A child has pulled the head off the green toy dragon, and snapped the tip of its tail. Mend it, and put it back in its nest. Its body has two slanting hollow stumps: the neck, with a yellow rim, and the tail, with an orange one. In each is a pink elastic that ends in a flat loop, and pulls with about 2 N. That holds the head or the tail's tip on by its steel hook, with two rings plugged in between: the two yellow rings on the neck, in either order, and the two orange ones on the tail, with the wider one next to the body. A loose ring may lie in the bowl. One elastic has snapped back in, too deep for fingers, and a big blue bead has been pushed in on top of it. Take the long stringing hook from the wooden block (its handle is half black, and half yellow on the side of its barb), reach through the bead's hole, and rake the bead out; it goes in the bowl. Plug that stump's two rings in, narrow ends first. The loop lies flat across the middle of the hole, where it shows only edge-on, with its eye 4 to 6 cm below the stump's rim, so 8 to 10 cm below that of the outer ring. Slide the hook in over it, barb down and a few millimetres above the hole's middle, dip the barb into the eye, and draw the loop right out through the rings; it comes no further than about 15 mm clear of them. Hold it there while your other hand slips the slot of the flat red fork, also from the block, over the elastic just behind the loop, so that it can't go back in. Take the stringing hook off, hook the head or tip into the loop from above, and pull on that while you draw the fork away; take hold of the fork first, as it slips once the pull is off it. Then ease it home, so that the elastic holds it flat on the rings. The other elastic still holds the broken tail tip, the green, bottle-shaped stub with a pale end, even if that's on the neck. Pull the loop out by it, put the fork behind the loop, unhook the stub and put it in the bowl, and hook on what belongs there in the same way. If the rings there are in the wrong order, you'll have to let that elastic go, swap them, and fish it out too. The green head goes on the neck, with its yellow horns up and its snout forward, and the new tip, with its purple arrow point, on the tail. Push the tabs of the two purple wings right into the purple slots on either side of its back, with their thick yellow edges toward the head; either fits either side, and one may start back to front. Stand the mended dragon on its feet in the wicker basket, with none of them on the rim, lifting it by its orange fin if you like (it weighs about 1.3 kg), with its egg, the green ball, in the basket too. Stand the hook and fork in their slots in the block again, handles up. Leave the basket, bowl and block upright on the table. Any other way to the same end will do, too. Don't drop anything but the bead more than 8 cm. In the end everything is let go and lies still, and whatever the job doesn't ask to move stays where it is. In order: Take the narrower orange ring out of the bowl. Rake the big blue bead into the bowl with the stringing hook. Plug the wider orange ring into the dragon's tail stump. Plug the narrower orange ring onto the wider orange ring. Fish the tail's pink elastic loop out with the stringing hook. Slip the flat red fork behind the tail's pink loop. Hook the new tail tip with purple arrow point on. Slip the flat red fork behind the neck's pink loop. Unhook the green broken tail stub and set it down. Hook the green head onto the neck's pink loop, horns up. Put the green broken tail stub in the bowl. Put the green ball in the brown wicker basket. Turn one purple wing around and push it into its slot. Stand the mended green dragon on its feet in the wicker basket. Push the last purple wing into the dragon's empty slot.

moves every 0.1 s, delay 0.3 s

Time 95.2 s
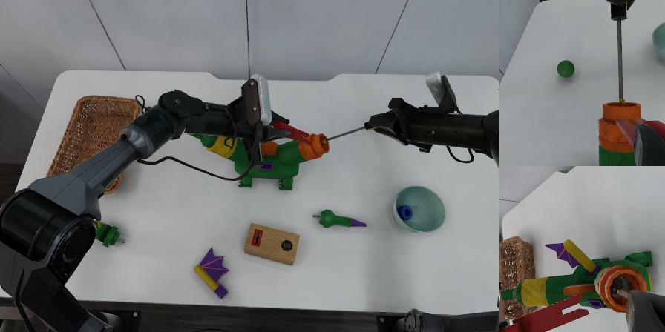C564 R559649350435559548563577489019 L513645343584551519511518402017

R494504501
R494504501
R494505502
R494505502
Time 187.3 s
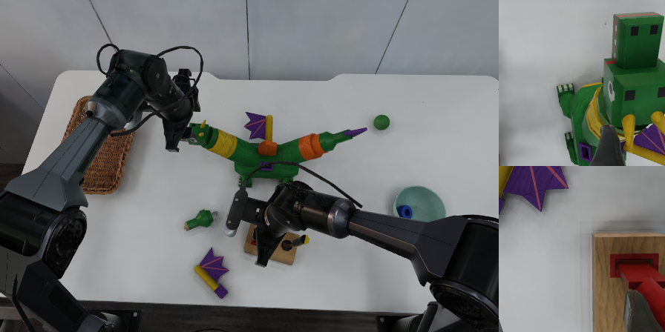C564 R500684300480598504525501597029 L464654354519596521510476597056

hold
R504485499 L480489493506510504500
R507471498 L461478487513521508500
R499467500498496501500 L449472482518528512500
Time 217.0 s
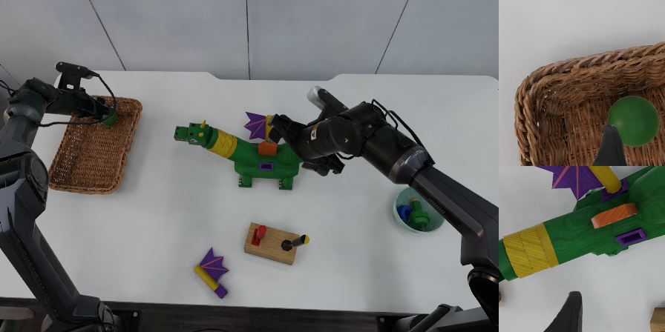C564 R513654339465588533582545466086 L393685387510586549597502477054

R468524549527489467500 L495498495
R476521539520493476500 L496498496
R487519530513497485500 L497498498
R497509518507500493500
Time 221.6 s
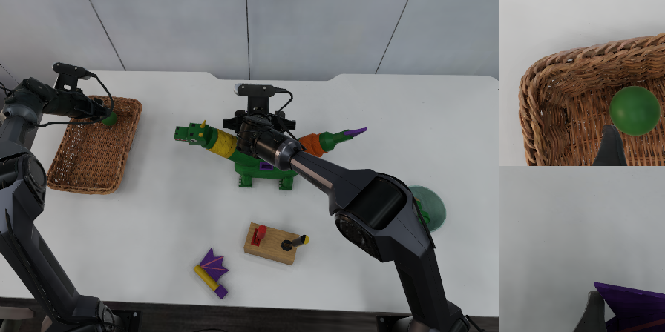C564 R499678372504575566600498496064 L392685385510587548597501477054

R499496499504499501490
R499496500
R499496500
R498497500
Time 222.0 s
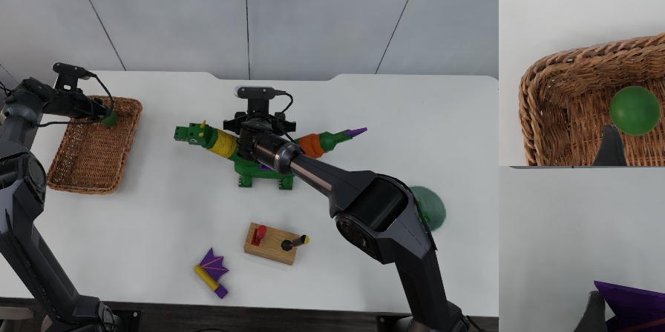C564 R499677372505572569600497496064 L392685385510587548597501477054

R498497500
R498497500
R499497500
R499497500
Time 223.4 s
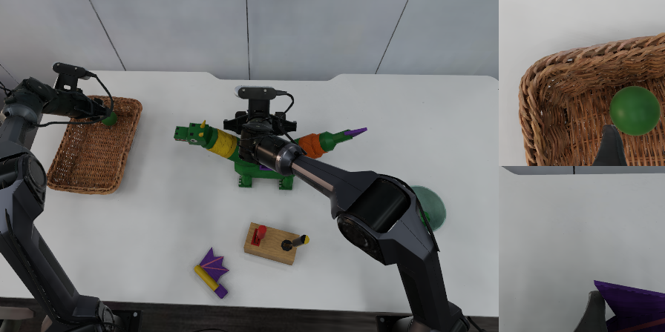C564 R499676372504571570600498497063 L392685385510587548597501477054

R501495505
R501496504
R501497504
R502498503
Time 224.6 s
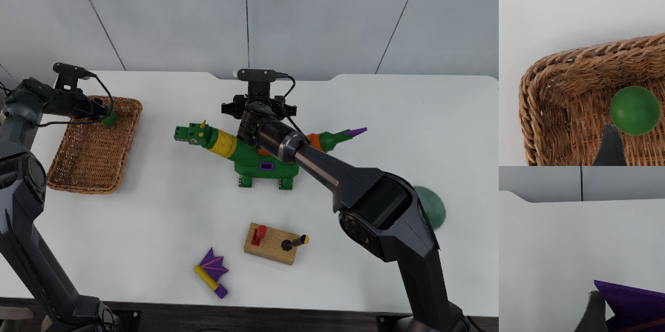C564 R498668377501570572600501498063 L392685385510587548597501477054

R503509499498501497490
R502505499
hold
hold
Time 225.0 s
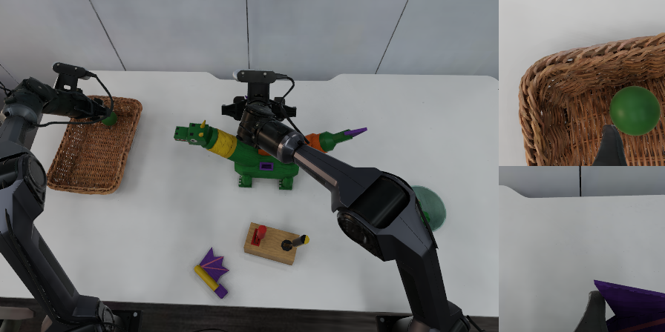C564 R498670377502571570600500497063 L392685385510587548597501477054

hold
hold
hold
hold
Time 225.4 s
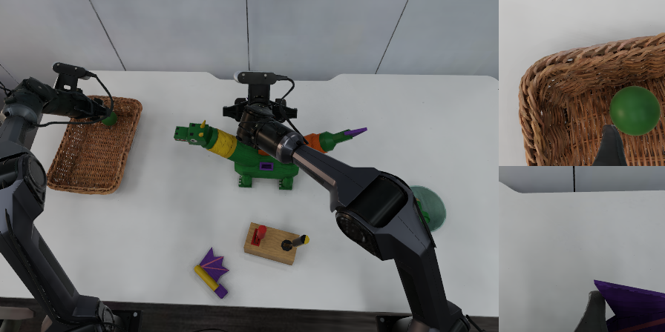C564 R499671377504572570600498496063 L392685385510587548597501477054

R500489502501496498490 L510490495497488492478
R500479504503493496490 L520480490493476484478
R498468496506483488490 L529473486491467478490
R497459487509475483490 L536472484490464476500
R497458480511470479490 L541473483489464475500
R495460475511468477490 L543475482489464475500
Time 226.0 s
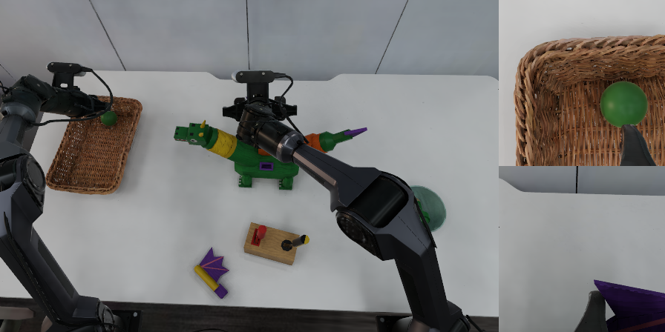C564 R499668377503571571600492504063 L395679383511588545599488499033

R495465471511468476490 L546476480488464474500
R497469469511468475490 L549476479488464473500
R499472467511469475490 L553478477487466472500
R500474465511469475490 L556478477486467472500
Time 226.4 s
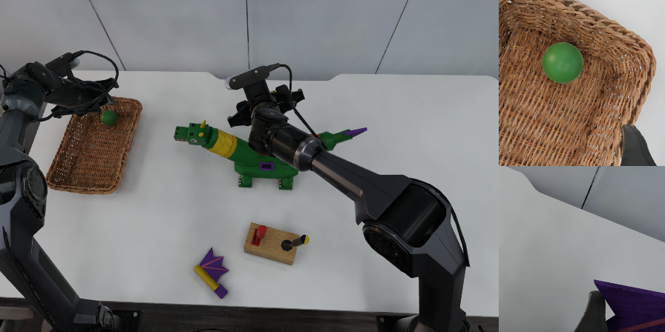C564 R500657370496564577591470530063 L406670379516589542587467536033

R499476463512469475490 L561479476484468470500
R499478461512469476490 L565480475483469469500
R498481460513468477490 L568482473481471468500
R498483459513468477490 L570483472479473467500
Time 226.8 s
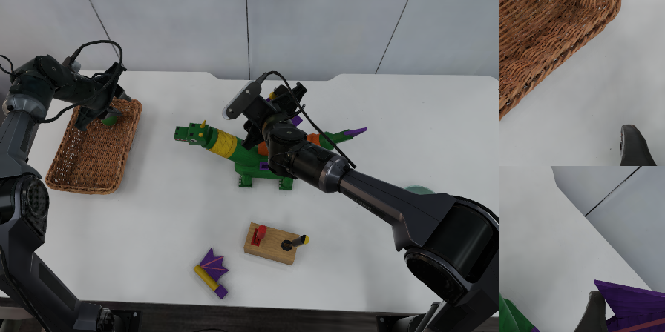C564 R502650359487558580563442552063 L422662372526589537554454571033

R497488471509478485490 L572483471477475466500
R496492484505488493490 L573483471476477466500
R496496493502495499490 L572483472474480466500
R497498495 L572483473473482466500
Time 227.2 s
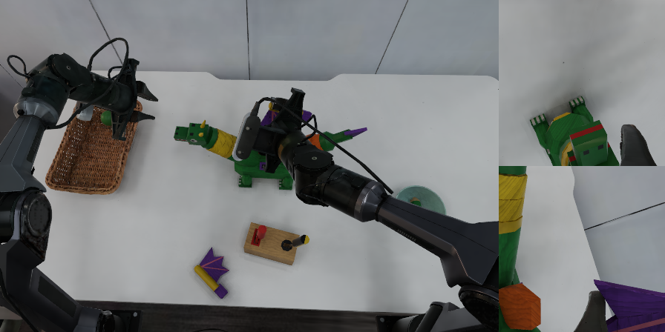C564 R504644346473553581522422558063 L445654363547583531506462592033

R497499495 L569483477471483466500
R497498495 L567484478470485466500
R497498497 L562485485470485466500
R498499498 L558487490469486466500
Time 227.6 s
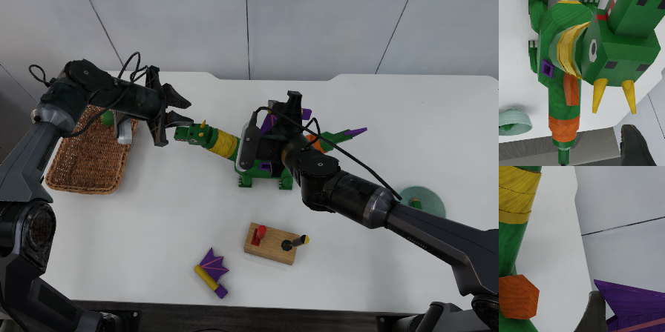C564 R504644345472552581518420558063 L464650356566571524478488597033

L551492495472487470500
L545496497476489475500
L535498496485493485500
L527498493492496492500
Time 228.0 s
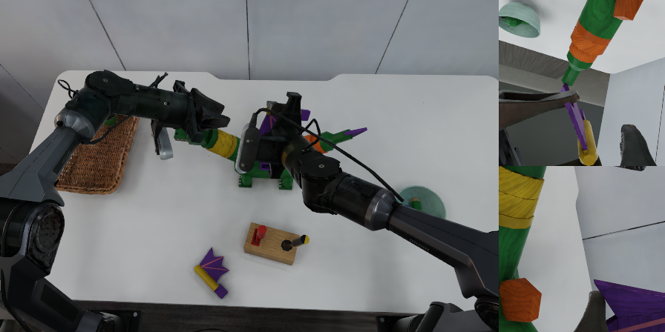C564 R503643344470551580518420558063 L483644351585550518464528589033

L522499491496498497500
L521498490497498498500
L515497493498499498500
L509498496
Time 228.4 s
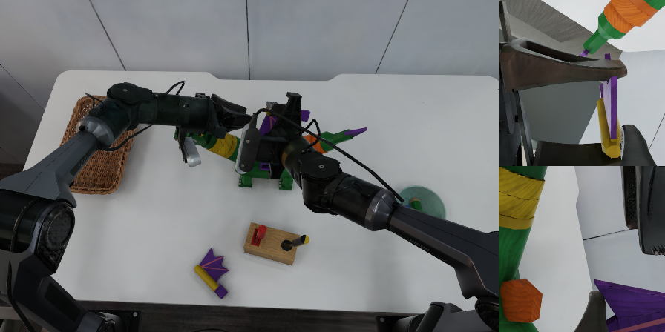C564 R503643344470551580519421558063 L495643349590539518464547581033

L504499499
L503499499
L503499499
L503499499
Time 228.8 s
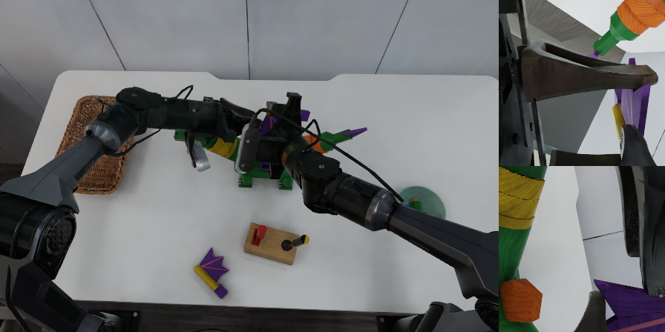C564 R503643344470551580519421558063 L498643347591538518464547580033

L503500500
L502500500
hold
hold
hold
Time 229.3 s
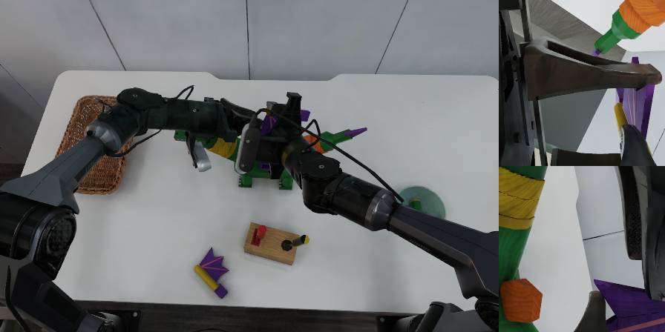C564 R503643344470551580519421558063 L498643347591537518464548580033

L508504501499499501500
L516508502
L521510502498499501500
L522510504
L517507504
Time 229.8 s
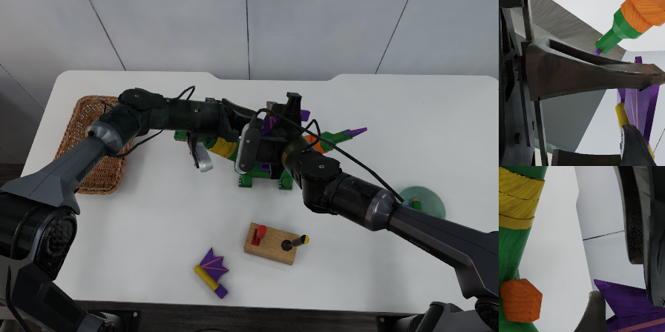C564 R503643344470551580519421558063 L500643347591538519463549579033

L513504502
L509502501
L509501501
L506501501
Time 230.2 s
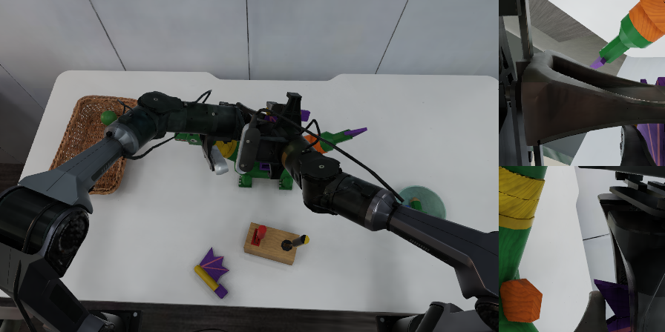C564 R503643344470551580519421558063 L507646346590539518463550578033

L503501502
L501501503
L501501503
L501501503
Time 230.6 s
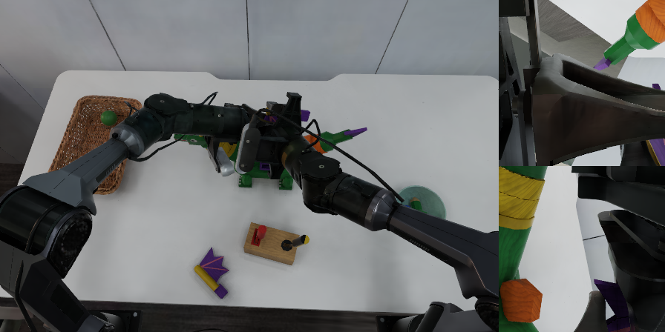C564 R503643344470551580519421558063 L508646346590539518463550578033

L500501503
L500501502
hold
L500500501500500501467
L500500501500500501467
L500500500500500501483
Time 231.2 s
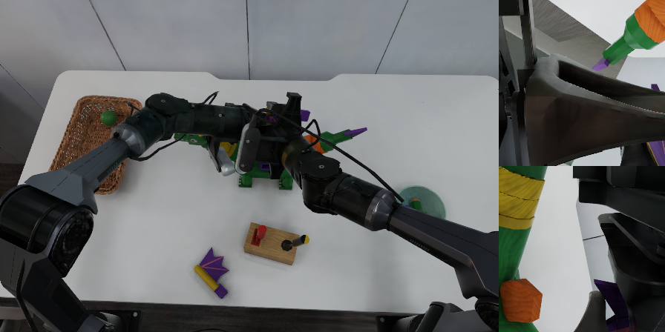C564 R503643344470551580519421558063 L509646346590539519462550578033

hold
hold
hold
R500500500500500500520
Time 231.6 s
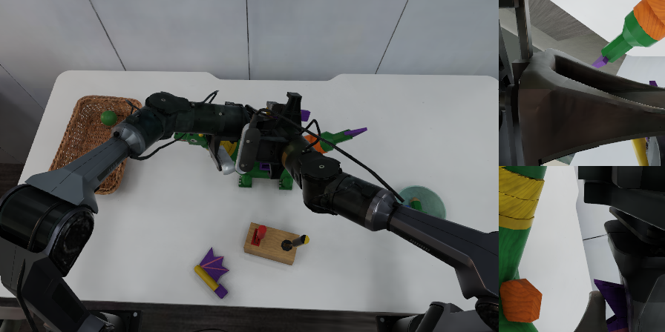C564 R503643344470551580519421558063 L509646347590539519462550578004

R500500500500500499520
R500500500500500499516
hold
hold
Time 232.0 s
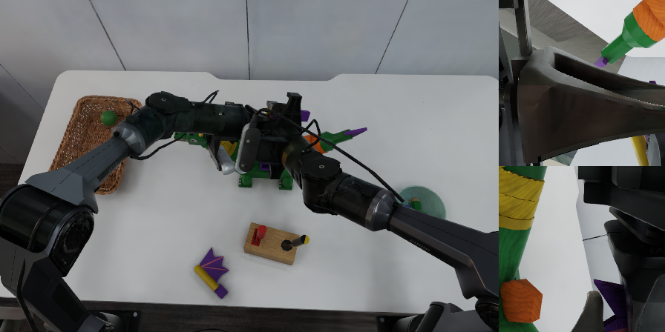C564 R503643344470551580519421558072 L509646347590539519462550578003

hold
R505494489
R509487478
R524491475496504503500
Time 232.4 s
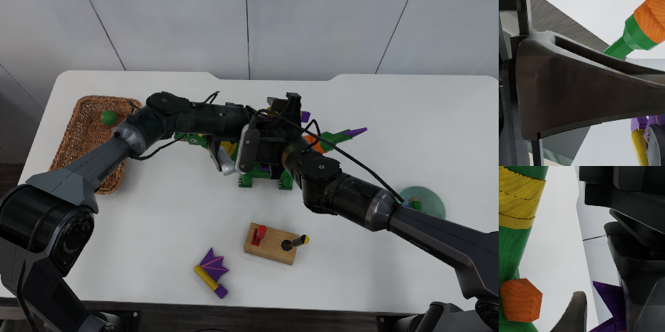C564 R503643344470552580518420558081 L509646346590540519462550578003

R537499478491508505500
R555512487486516510500
R569521495482521514500
R578522498482527517500
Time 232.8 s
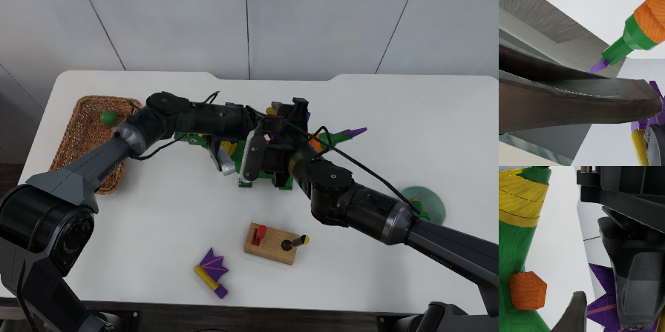C564 R506639337469552580520422559081 L509646346590540519462550578003

R579520496483529518500
R577514491486531519500 L503502492511508506498
R577511488487532519500 L506504483521517512498
R576508482488533518500 L508506477529524517498
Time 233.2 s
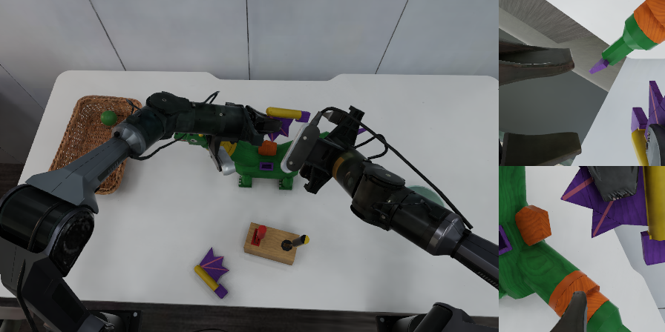C564 R532644336482563575552441562081 L509646346590540519462550578003

R575507476488534517500 L509506476532526518498
R570504467487534517500 L507506477533528518498
R565502461486534516500 L505507478533528518498
R541502471490522511500 L502508481532529517498
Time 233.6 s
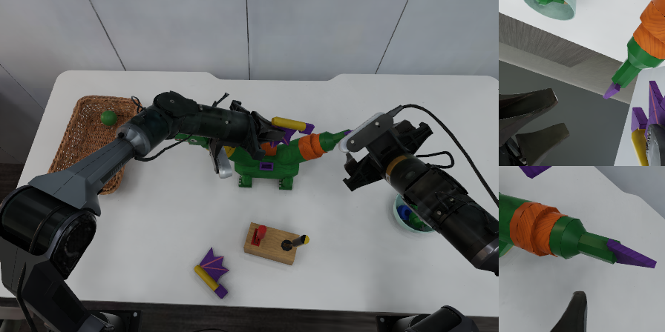C564 R554645332494570572580461545081 L511649342587548512472528592004

R519502485495511506500 L501509482532529517498
R505500496499503502500 L499509484531530517498
L498510485531531518498
L497509487530531518498
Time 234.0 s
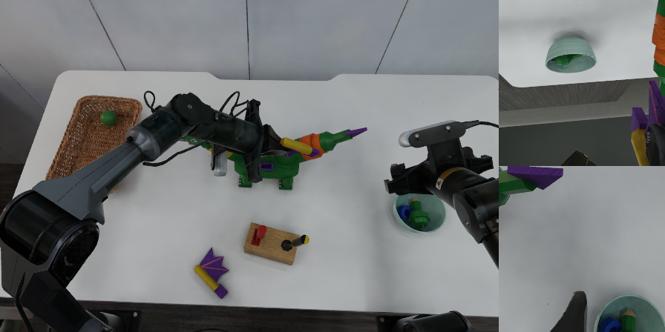C564 R572645323505578562596479519081 L513652335578562505501490600004

L496510488529532518498
L495510490528532518498
L494510492528533518498
L494510494527533518498
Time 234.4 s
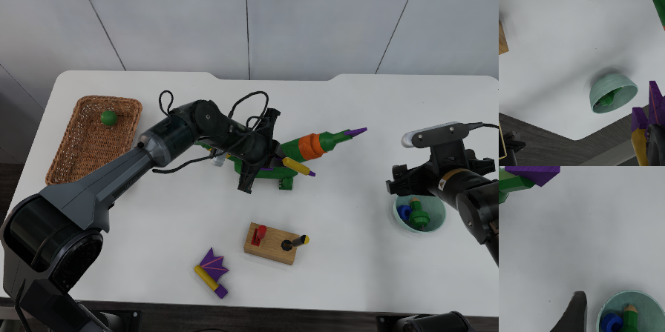C564 R573645322505579562596480518081 L513657330566575503539463584004

L493510496527534519498
L493509497526534519498
L493509498525534520498
L493509500524535520498
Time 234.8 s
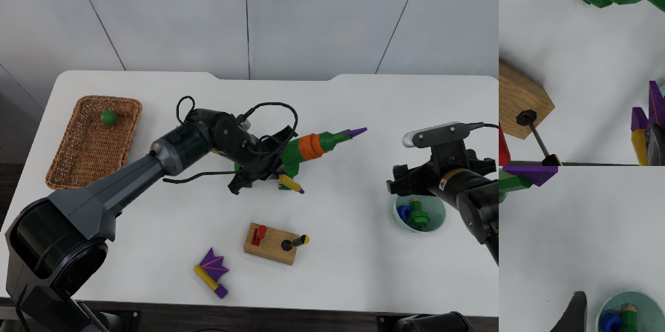C564 R573645322505579562596480518081 L511661326551586504573454551004

L493509501523535521498
L493509503523535522498
L493509503522535522498
L494508504521535523498
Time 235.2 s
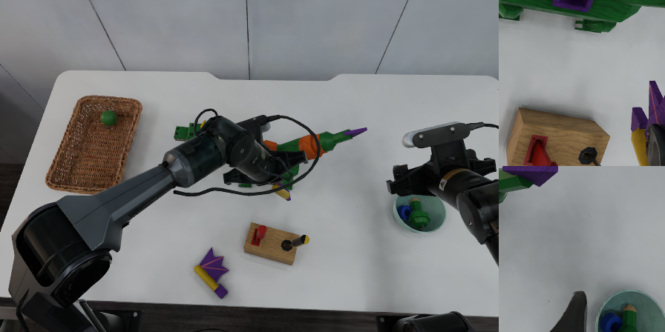C564 R573645322505579562596480518081 L509664325535593512593464506004

L494508504520535523498
L495509503519535524498
L496508503519535525498
L497507503518534526498
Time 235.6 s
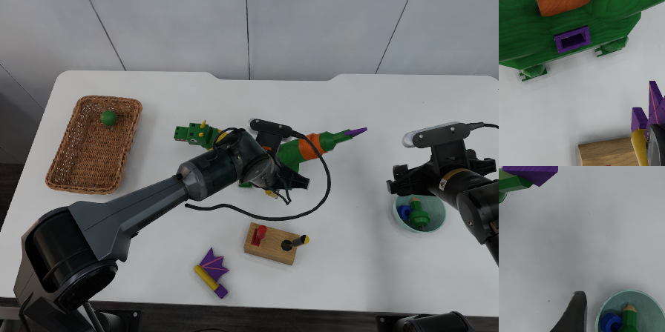C564 R573645322505579562596480518081 L508666325521595524592489462004

L497506503518534526498
L498505503518534526498
L500504503517534527498
L503503503517534527498
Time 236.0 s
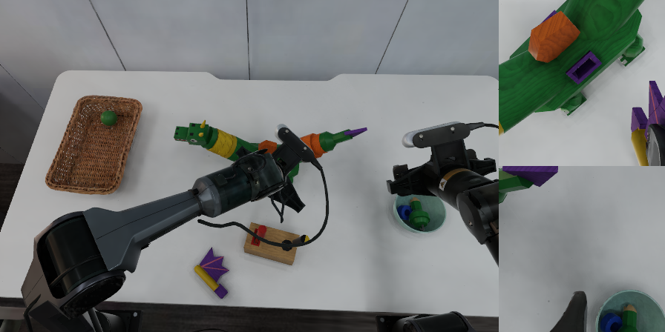C564 R573645322505579562596480518081 L508668325509592537568521430004

L504502502517534528498
L504505504515529525498
L504508507513525522498
L502512511508515514498
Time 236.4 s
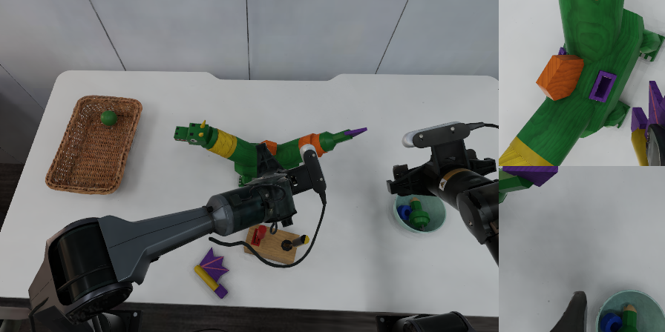C564 R573645322505579562596480518081 L508669326502585552527550418004

L501514513505508507498
L501515514502503502498
L500515515
L499511512
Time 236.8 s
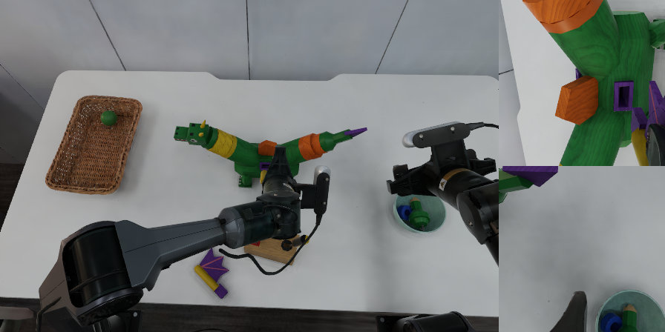C564 R573645322505579562596480518081 L509671328500579562495562421004

L499505508
L500501505
L501500504
L501500504
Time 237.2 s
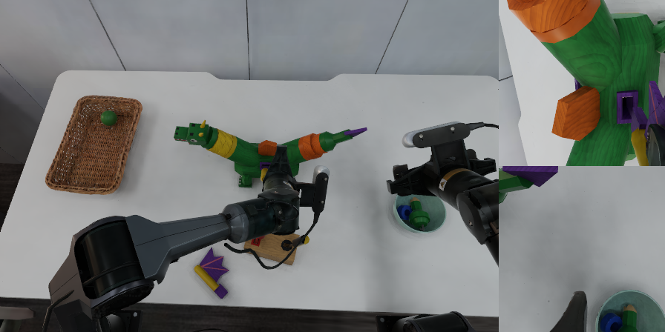C564 R573645322505579562596480518081 L509676331500579562493562422004

L500500504
L500500503
L500500502
hold
hold
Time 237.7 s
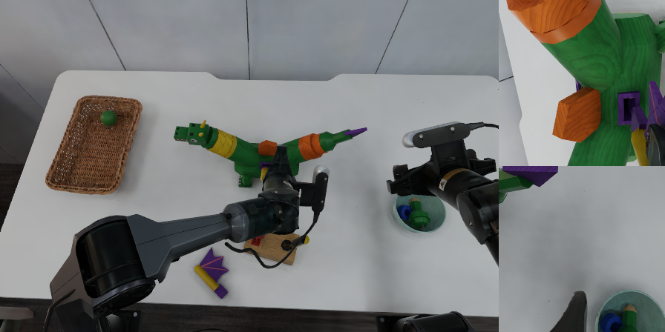C564 R573645322505579562596480518081 L509676331500578562492562422004

hold
hold
L500502502501499499498
L500504503
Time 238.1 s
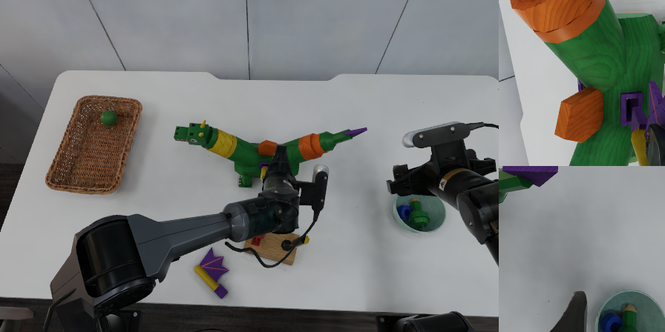C564 R573645322505579562596480518081 L509676332500578563493562422004

L500506505501498498498
L499507505501498498498
L499505503
L498504500
L498503499
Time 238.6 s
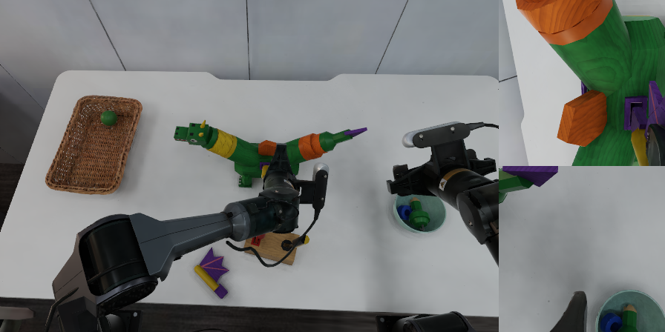C564 R573645322505579562596480518081 L510677333501577564495564423004

L498502498
L498502498
L498502498
L499502499
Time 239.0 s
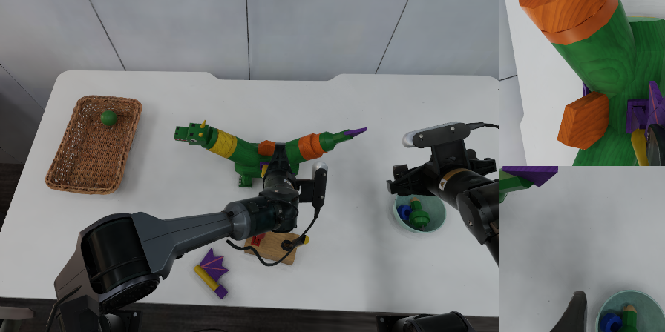C564 R573645322505579562596480518081 L510677334501577564497564423004

hold
hold
L500502502
L500504504
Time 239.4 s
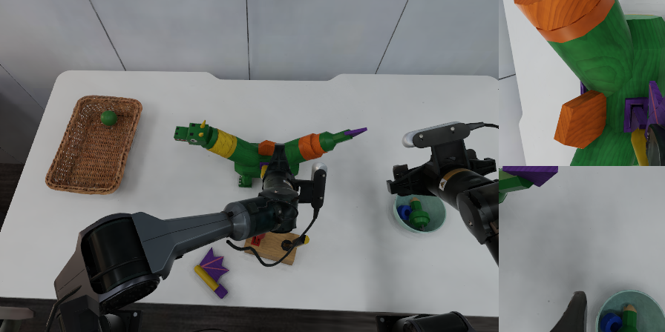C564 R573645322505579562596480518081 L510678333500577564497564423004

L500505504
L501506505
L501506506
L501505506
L501505506
L502505507
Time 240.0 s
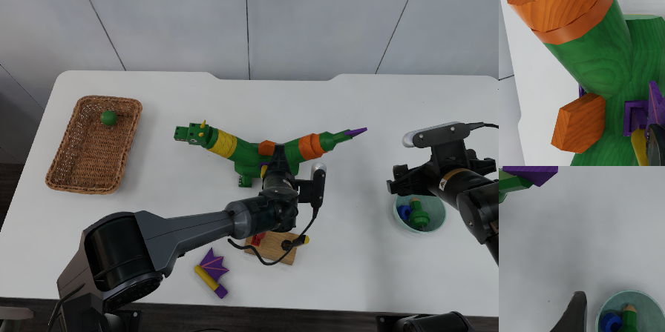C564 R573645322505579562596480518081 L509680334500577564496564423004

L502505506
L502505506
L502505507
L502504506
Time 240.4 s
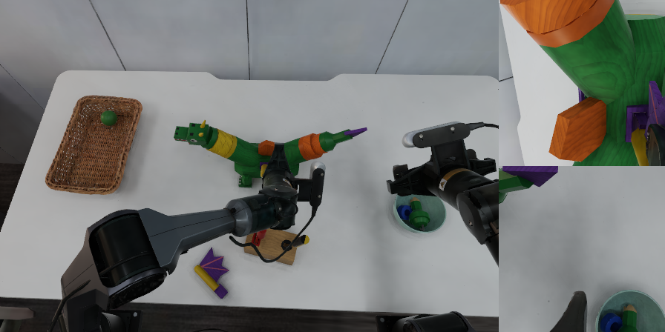C564 R573645322505579562596480518081 L509682336500577564496564423004

L501503504
L501501503
L501501502
L502501502
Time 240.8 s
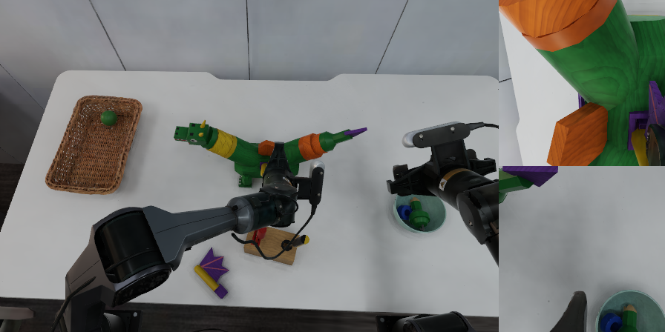C564 R573645322505579562596480518081 L510683337500577564496564423004

L502501502
L502501502
L502500502
L502500501
L502500501500500499516
L502501501500500499516
L501500501500500499510
hold
L500497500
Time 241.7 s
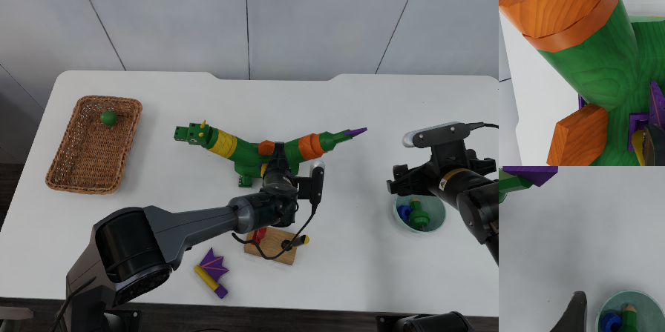C564 R573645322505579562596480518081 L510684337500577564496564423013

L500497500
L500498500
L500498500
L500498500
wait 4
L499487490
L498476480
L499469472499500500500
L497470469497500501500
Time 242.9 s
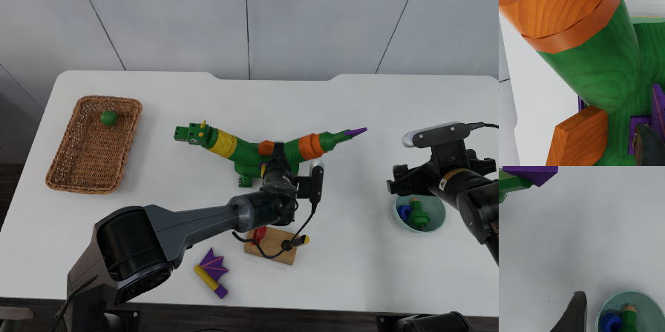C564 R573645322505579562596480518081 L510683338501577564497564423018

L494469488487498497500
L492467507478497493500
L491471519471501488515
L490479522468506485515
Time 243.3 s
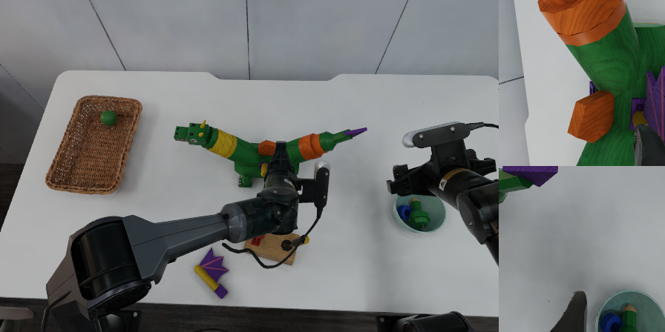C564 R573645322505579562596480518081 L511672332504577564499564423018

L489493521468513481507
L490503520469518477500
L484520523471519473500
L477530526473518469500
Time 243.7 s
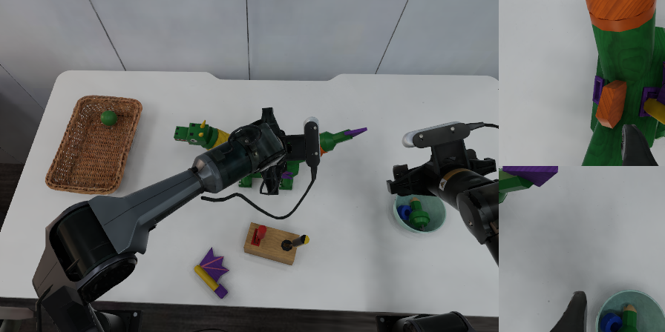C564 R573645322505579562596480518081 L507659340519592536507535407032

L480535523480513471500
L485536518485508475500
L502530507491505484500
L514525498495503491500
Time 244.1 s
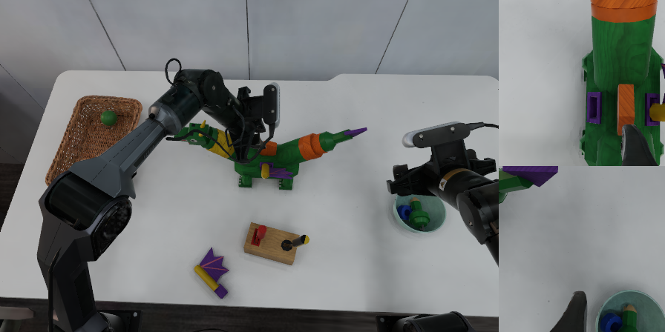C564 R573645322505579562596480518081 L499665350546588506499508400032

L515516493497503496500
L511509494498502497500
L507506496
L505506497
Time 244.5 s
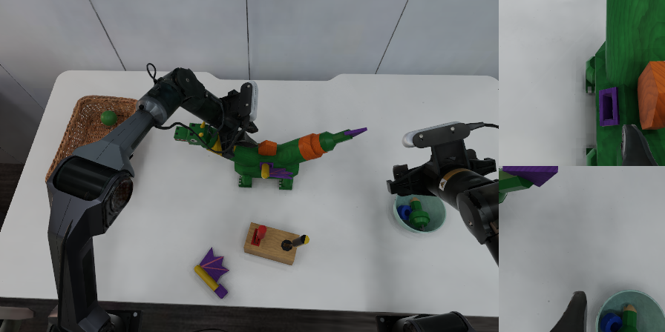C564 R573645322505579562596480518081 L497674354560580497496500400032

L505506497
L505506497
L504505497
L503504498
